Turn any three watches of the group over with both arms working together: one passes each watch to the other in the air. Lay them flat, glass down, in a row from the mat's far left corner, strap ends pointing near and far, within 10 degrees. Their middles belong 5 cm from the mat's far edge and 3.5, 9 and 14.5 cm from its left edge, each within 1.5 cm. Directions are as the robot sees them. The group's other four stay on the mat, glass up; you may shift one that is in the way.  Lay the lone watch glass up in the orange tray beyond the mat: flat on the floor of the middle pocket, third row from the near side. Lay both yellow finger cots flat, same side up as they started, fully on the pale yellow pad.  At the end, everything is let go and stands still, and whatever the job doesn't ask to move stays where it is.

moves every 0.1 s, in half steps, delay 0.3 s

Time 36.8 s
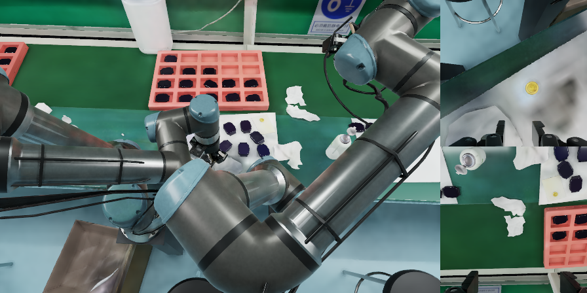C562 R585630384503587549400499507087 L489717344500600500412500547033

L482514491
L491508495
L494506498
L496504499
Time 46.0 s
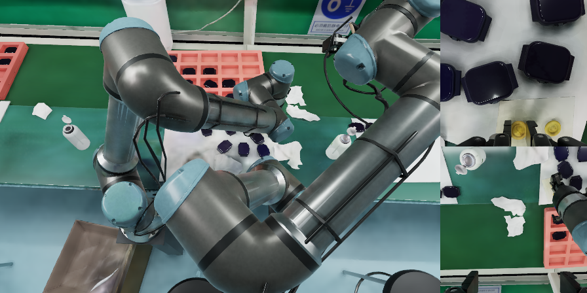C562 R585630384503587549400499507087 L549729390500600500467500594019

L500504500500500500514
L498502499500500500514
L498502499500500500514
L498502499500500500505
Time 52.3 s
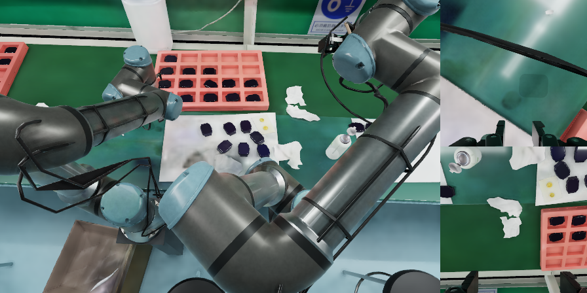C562 R582633388500588547400497505087 L440719394500600500445500583033

R355630575471480508500
R327646566470480506500
R298662551468478500500
R334632535475482499500
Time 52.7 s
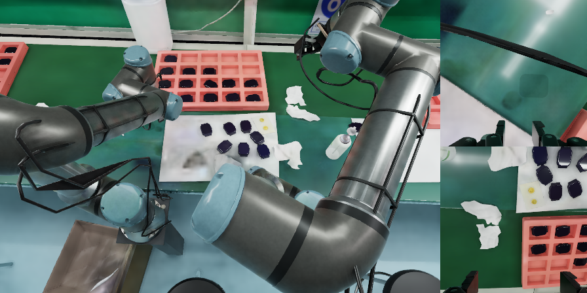C562 R565650400489593534401490496087 L441719394500600500445500583033

R303652521472480496500
R282668499471478491500
R322638494478482491500
R301654472476482489500
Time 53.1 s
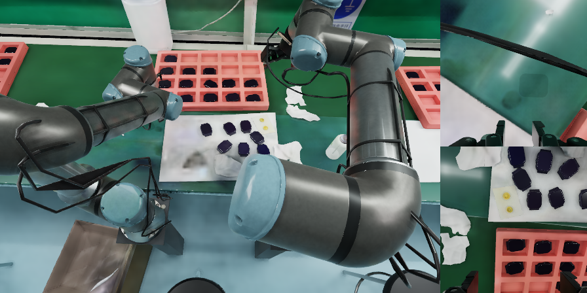C562 R547665406487596523401489490087 L441718394500600500445500583033

R291662452478480485500
R335630456483484487500
R327638438484484485500
R334636423485484483500
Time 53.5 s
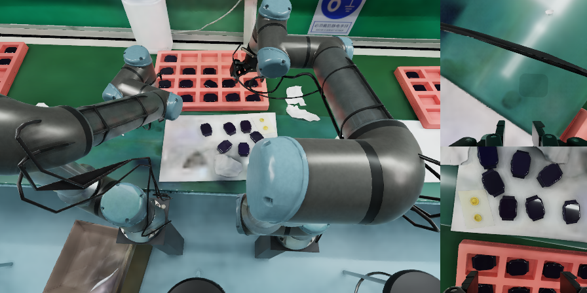C562 R523682406488599512402491483087 L441718394500600500445500583033

R342634415487484484500
R361620416489484485500
R394594431492488488500
R431562452495492492500
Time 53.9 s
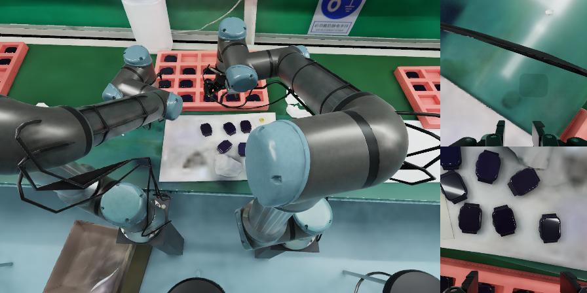C562 R502699399494600504403495477087 L441718394500600500445500583033

R460538470498496495500
R480520484
R492510493
R497506497
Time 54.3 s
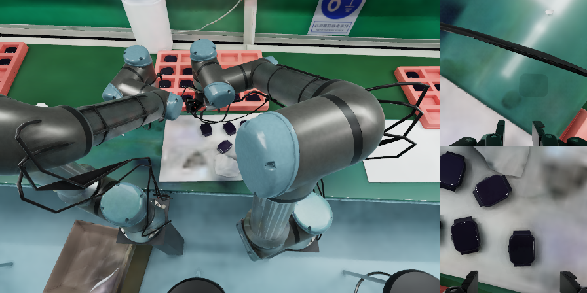C562 R488711391499600500404499472087 L441718394500600500445500583033

R499504497
hold
hold
hold
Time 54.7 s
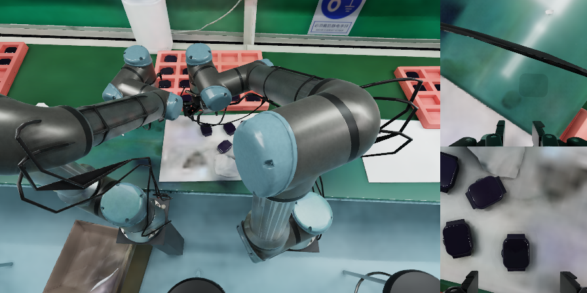C562 R486713389500600500404500472087 L441718394500600500445500583033

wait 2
R500524500
R503576497
R505624491500498500500
R509636487
R507610488
R506572490
